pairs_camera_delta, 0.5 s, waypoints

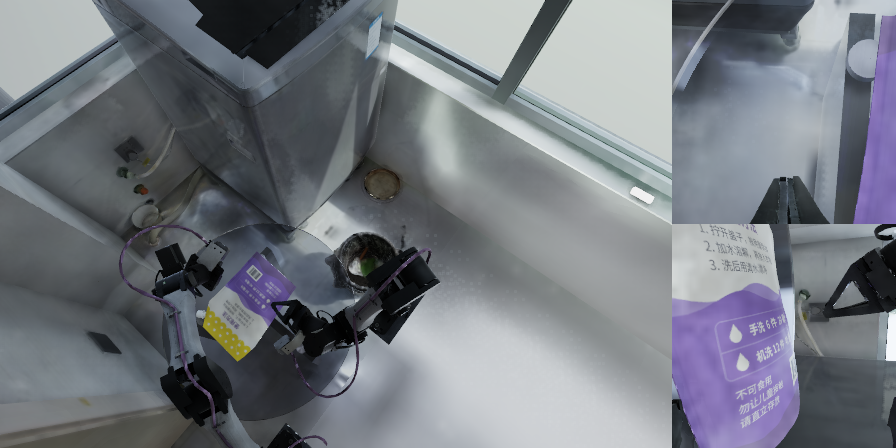R -154 251 993, -85 -27 45, -22 -58 -78, 90. L -356 123 1061, 23 -16 96, 84 53 -11, 0. Camera 1116, 0 -39 -92

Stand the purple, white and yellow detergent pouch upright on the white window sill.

R: position x=+5 y=+25 z=+5 rotation rx=+5.6 ry=+0.6 rz=-4.8 | L: position x=+17 y=+0 z=+17 rotation rx=-3.8 ry=+5.2 rz=+5.2
